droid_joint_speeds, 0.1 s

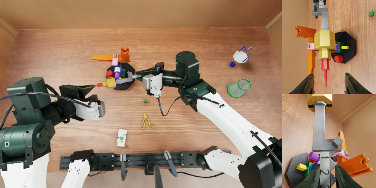R joints 25 84 53 6 -47 -65, 317 30 250, 26 92 -28, 71 1 70, 18. L joints 4 52 66 -63 31 93, 232 184 307, 62 -45 -64, -72 -2 -69, 36. Camera 61 25 785, 32 0 -95, -2 -100 -1

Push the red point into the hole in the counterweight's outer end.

[-0.01, -0.04, -0.05, 0.00, -0.01, -0.02, 0.95, 0.01, 0.01, 0.02, 0.00, 0.01, 0.01, 0.61]
